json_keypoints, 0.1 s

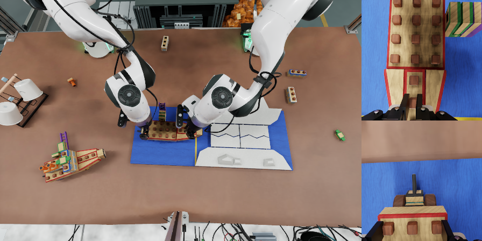R 579 -148 113, 0 -5 -100, -100 6 -1, 78. L 589 44 126, 0 -30 -95, -100 5 -2, 13. Camera 826 30 936, -33 -2 -94, 0 100 -2
{"right": {"points": [578.0, -142.4, 232.8, 627.3, -150.9, 113.3, 529.8, -144.7, 112.5]}, "left": {"points": [588.5, 80.0, 240.2, 572.4, 44.6, 125.5, 605.2, 43.1, 126.1]}}

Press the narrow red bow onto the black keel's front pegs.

{"right": {"points": [578.0, -142.3, 232.8, 607.3, -149.4, 113.1, 549.6, -145.8, 112.7]}, "left": {"points": [588.4, 80.8, 229.5, 578.4, 45.2, 114.9, 598.5, 44.3, 115.2]}}
